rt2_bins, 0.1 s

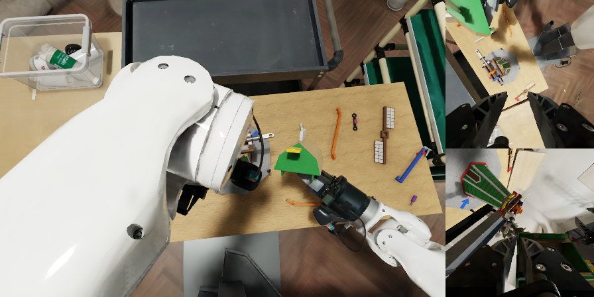R 410 -156 274, 66 75 -9, -37 43 82, 3. L 379 52 418, -1 0 -100, -91 41 1, 34. Camera 308 22 861, 24 -1 -97, -4 -100 0

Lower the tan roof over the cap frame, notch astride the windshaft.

0 126 137 124 117 118 131 255 128 130 127 122 130 143 136
